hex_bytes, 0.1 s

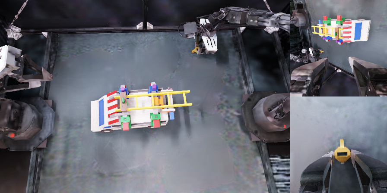R 240 796 504, -26 97 -3, -9 1 100, 25. L -231 441 194, 58 81 5, -81 58 -6, 41. Camera 822, 1 94 34, 100 -1 0

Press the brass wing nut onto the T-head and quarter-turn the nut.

8527BC76588980E844FFF8017BA82A8597E77631D9
